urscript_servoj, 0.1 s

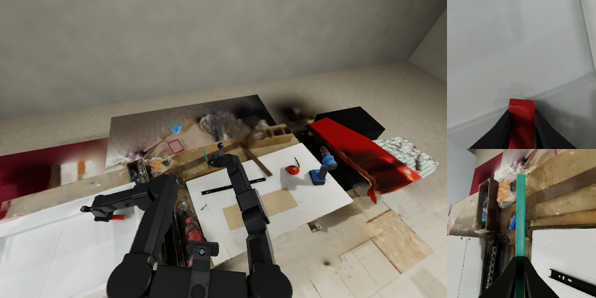R joints -57 -2 30 -51 -65 -3 67, 633 58 255, 27 76 -59, 39 -65 -65, 8. L joints 80 -3 106 96 -77 -8 -66, 309 547 166, 4 17 -98, 100 7 5, 22. Camera -57 -63 1210, 64 4 -77, 7 -100 1
servoj([-1.0016, -0.0270, 0.5181, -0.8928, -1.1422, -0.0588, 1.1647]) # right
rq_move(235) # right
servoj([1.3965, -0.0539, 1.8576, 1.6781, -1.3475, -0.1477, -1.1527]) # left
rq_move(199) # left

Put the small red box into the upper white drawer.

servoj([-1.0311, -0.0595, 0.5190, -0.8339, -1.1481, -0.0452, 1.1591]) # right
rq_move(255) # right
servoj([1.3710, -0.0581, 1.8861, 1.6523, -1.3275, -0.1406, -1.1344]) # left
rq_move(162) # left
